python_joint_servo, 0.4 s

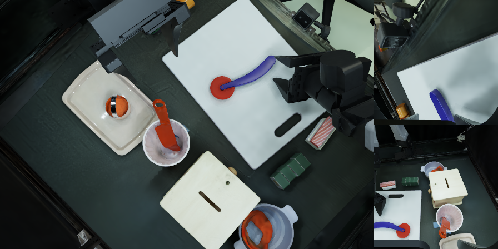R joints -1 75 87 -52 1 0, 66 -123 299, 16 76 -64, 98 -20 0, 73. L joints -33 104 53 3 4 102, -165 31 52, -35 -57 -74, 49 56 -67, 54. Camera 149 20 757, -10 -9 -99, -66 75 0
right.servo_j([-0.015, 1.312, 1.522, -0.899, 0.013, 0.006])
right.gripper.move(0.073)
left.servo_j([-0.580, 1.807, 0.920, 0.051, 0.072, 1.786])
left.gripper.move(0.054)

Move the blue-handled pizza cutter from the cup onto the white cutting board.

left.servo_j([-0.569, 1.532, 0.920, -0.241, 0.079, 1.794])
